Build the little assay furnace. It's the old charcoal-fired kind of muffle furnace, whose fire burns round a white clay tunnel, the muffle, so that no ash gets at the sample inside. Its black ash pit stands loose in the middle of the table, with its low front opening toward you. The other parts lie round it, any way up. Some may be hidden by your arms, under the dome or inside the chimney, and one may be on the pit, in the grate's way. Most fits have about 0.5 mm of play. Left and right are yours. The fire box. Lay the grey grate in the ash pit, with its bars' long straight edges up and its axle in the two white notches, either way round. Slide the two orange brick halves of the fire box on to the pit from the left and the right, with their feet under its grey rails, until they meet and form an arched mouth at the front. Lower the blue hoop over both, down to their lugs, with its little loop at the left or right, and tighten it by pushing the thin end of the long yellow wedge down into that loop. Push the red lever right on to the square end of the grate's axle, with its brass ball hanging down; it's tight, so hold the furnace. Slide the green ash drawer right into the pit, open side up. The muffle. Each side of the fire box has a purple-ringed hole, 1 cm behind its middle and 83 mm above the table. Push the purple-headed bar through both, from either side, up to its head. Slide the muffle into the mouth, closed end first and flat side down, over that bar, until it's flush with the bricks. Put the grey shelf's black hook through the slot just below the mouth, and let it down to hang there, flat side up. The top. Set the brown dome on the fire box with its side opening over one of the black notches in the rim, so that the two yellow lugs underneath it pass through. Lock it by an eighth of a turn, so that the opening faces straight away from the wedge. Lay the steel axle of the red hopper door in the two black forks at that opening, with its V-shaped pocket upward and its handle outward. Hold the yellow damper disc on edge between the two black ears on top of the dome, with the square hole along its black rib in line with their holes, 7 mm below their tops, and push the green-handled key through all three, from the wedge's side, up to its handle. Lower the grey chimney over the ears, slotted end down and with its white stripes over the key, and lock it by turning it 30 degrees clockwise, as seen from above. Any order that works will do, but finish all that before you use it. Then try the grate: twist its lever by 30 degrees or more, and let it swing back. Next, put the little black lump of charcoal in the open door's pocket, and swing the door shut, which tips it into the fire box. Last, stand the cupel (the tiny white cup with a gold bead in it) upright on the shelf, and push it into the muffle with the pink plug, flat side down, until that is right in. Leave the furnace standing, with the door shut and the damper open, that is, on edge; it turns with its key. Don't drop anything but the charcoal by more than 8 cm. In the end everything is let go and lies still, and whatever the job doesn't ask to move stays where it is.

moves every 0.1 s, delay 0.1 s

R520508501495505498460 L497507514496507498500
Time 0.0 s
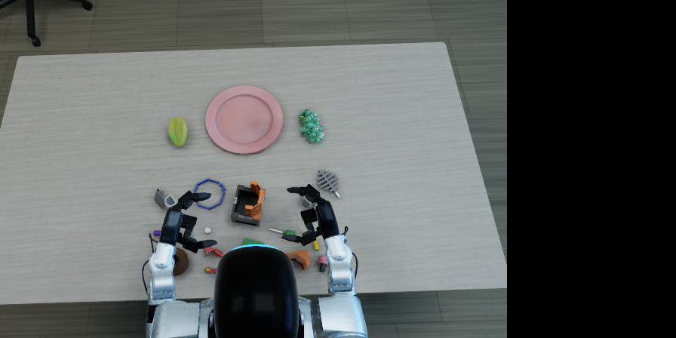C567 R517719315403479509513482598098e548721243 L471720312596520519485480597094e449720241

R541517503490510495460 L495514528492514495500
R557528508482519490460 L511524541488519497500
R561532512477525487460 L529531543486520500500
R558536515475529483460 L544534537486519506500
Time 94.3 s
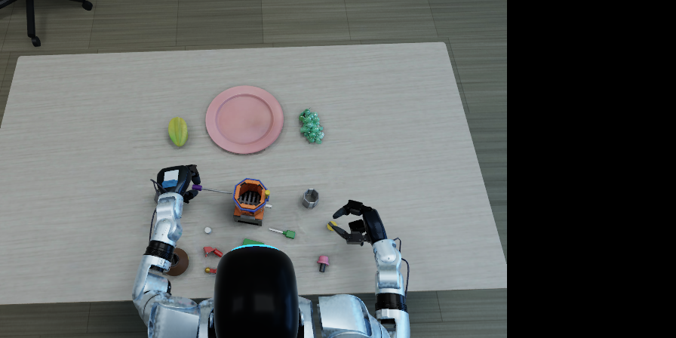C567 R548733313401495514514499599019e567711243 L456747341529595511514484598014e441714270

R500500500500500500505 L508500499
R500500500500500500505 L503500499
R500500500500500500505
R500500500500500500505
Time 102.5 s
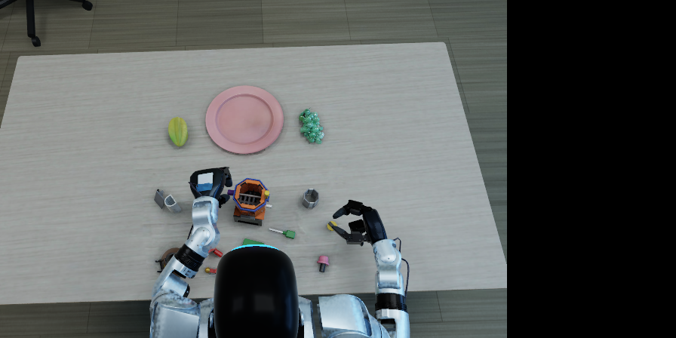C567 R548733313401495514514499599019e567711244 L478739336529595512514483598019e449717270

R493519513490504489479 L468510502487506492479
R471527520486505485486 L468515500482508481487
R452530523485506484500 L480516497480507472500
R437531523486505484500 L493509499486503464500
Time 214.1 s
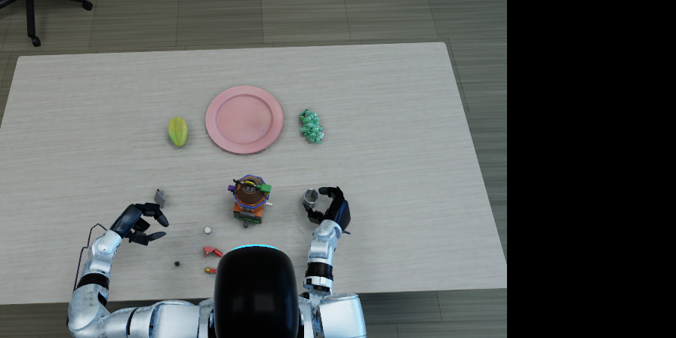C567 R539757337432525569572500570051e532724261 L440733308587547483517503598012e420693254

R496502504500499500460
R498500501500499500460
R498500501500499500461
R499500501500500500461
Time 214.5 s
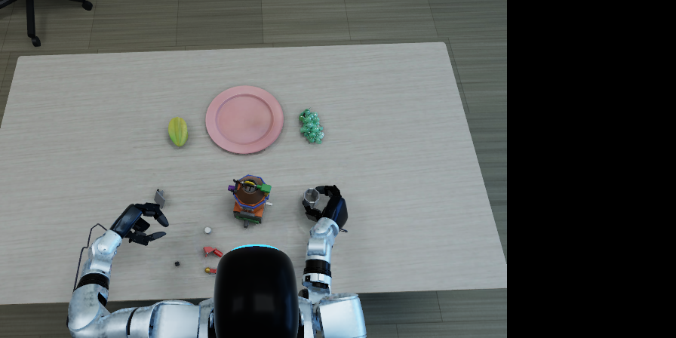C567 R538757338432525569571500570042e532723263 L440733308587547483517503598012e420693254

R499500501500500500461
hold
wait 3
R499492500
R499484500
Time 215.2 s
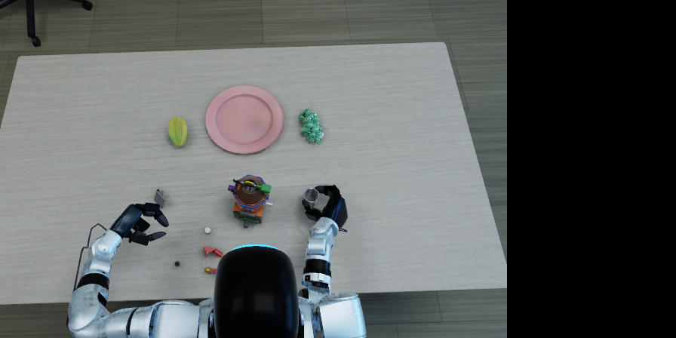C567 R538757338432525569572501570042e532723263 L440733308587547483517503598012e420693254

R501470500
R502462500
R502467499
R501477498
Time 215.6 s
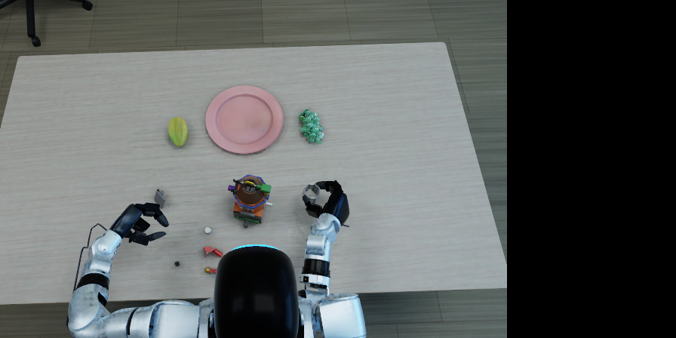C567 R538747338432525569572501570042e531723262 L440733308587547483517503598012e420693254

R501488499
R500493500
R501497500
R501497501
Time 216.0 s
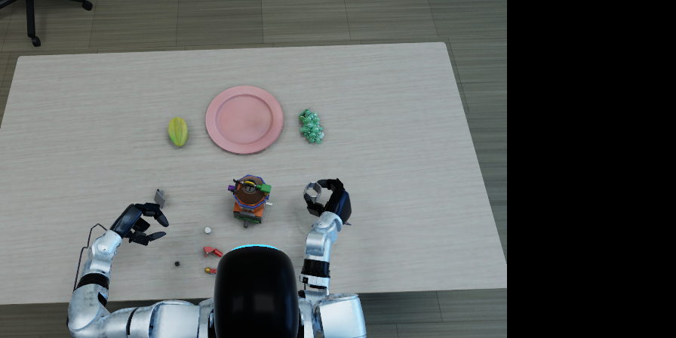C567 R538744338432526569572501570042e530723262 L440733308587547483517503598012e420693254

R500497501
R501497501
R501498501
hold
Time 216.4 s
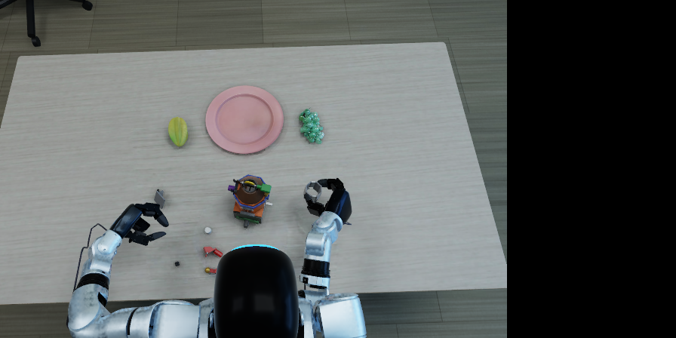C567 R538744338432525569572501570042e531723263 L440733308587547483517503598012e420693254

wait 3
R497475500501497501490
R495450499502494501490
R486431497505486503490
R478428495506479505490
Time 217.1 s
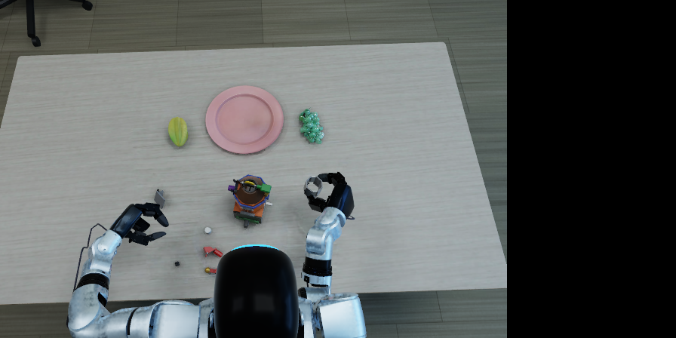C567 R536729338427522564566498575042e534722267 L440733308587547483517503598012e420693254

R466435494506468507490
R459443493506461507490
R454458492504456504490
R451467493503454502490
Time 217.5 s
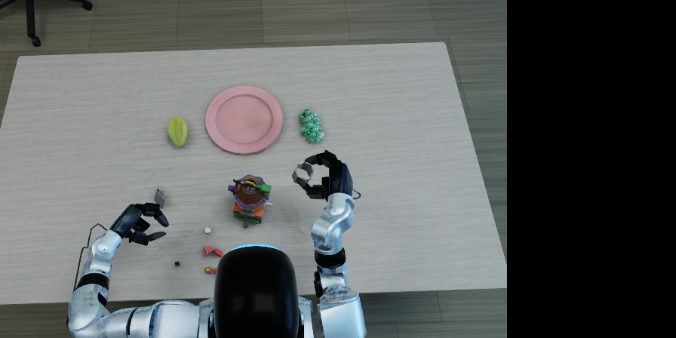C567 R523707337405513529529492596042e543718277 L440733308587547483517503598012e420693254

R450478495500454497490
R450485496498454494490
R450500496494456490490
R451511496492459488490
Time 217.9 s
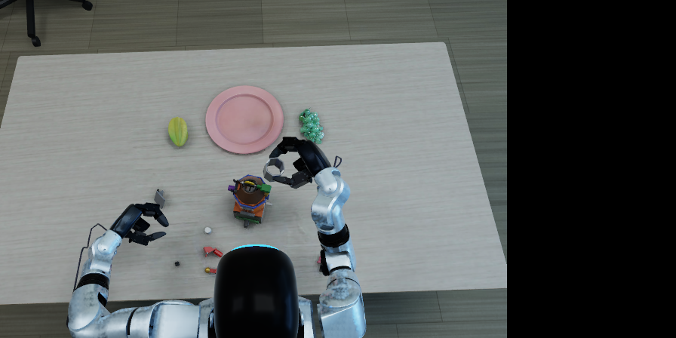C567 R505700336405521475473491596042e544711288 L440733308587547483517503598012e420693254

R466521497492472490490
R480525498494484495490
R492516499497494499490
R497505501
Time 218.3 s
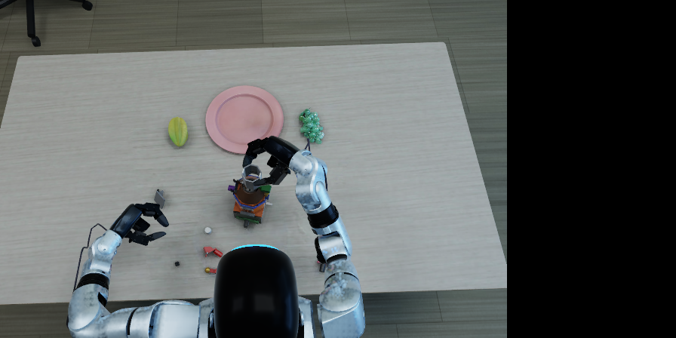C567 R495708334418528450448503586042e542706292 L440733308587547483517503598012e420693254

R500498502
R500497503
R500497502
R500496502
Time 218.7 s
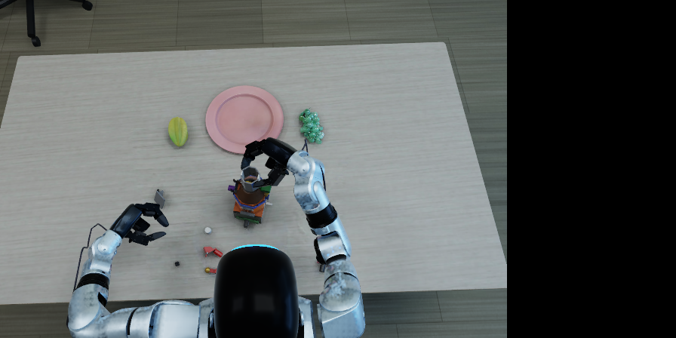C567 R495709334419529450448503585042e542707292 L440733308587547483517503598012e420693254

R501496502
R501497502
R500498502
hold
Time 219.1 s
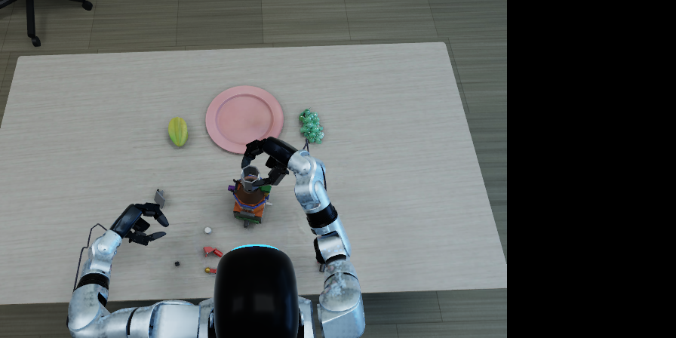C567 R495708335417527450449502586042e542707292 L440733308587547483517503598012e420693254

hold
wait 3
R500503499
R499506499500499501490
R499509499
